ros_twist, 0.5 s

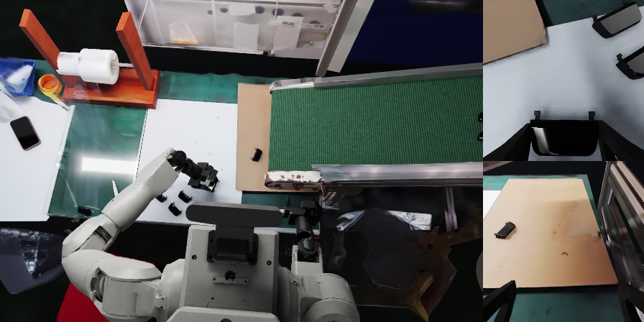R 355 -229 145, 92 4 -39, 3 -100 -4, 89. L 423 116 30, -21 -64 -74, -96 29 1, 56. Camera 16 -10 1423, 35 1 -94, 8 -100 2

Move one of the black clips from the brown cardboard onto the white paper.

right_twist: {linear: {x: 0.000, y: 0.000, z: 0.000}, angular: {x: 0.00, y: 0.00, z: 0.00}}
right_gripper: {position: 0.089}
left_twist: {linear: {x: 0.004, y: 0.005, z: -0.016}, angular: {x: 0.00, y: 0.00, z: 0.00}}
left_gripper: {position: 0.090}
